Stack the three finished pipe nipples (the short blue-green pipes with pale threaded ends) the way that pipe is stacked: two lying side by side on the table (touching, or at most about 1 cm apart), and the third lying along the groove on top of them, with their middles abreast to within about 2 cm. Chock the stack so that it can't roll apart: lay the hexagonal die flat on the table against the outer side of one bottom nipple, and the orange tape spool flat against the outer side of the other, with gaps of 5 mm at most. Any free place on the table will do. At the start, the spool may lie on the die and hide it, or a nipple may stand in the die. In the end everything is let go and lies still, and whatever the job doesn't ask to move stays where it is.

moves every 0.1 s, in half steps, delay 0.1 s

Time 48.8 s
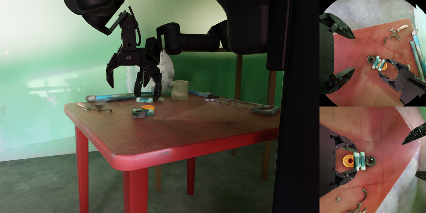C511 R484551533488594468406500533071e579480558 L470533494495594534599500515107e460462401

R501538479
R503532490
R503520498499500498514
R505510496499500498513
R504504495500498500512
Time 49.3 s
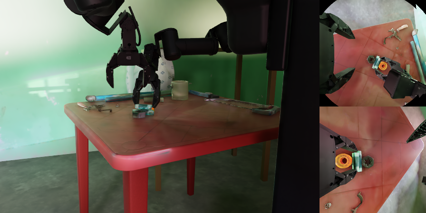C511 R484557530489594468405500531075e577482555 L470533494495594534599500515107e460462401

R502504496500498500506
R502504496
R503504498
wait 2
R502476499
R500452500
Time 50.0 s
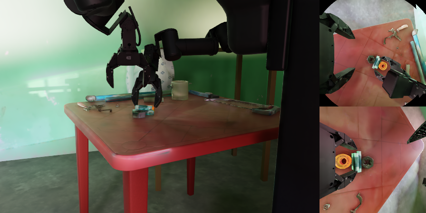C511 R484557529490594468405500530083e577482556 L470533494495594534599500515107e460462401

R499422516501500502525
R502406529501502502525
R508414557501502502520
R515430576500502503508
R512460559
